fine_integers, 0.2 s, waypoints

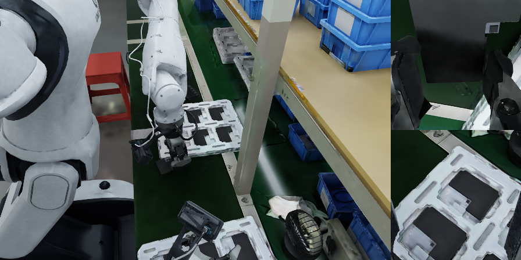R 317 -389 174, 67 64 -38, 69 -72 0, 81. L 280 -64 64, 8 -7 -99, -25 96 -9, 41. Camera 218 -654 726, 14 73 -67, 98 -19 0
31734,-38905,17411,-21434,-8572,-14429,8133,28019,-6392,6444,-3886,30452,-1268,4052

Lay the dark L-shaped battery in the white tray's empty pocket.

31730,-38900,17407,-21437,-8579,-14400,8026,28040,-4839,6640,-1331,30627,-1254,0
